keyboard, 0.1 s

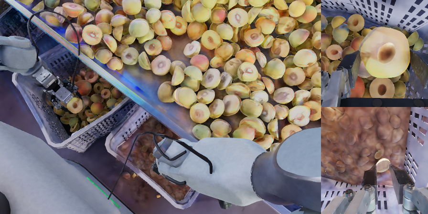R -10 889 107, -17 98 13, -62 -1 -78, 19. L -330 917 315, 29 94 -20, -63 2 -78, 60. Camera 1160, -1 95 32, 100 1 0

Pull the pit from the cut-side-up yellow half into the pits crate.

R> f8 w1 x4 L> d1 f11 x3
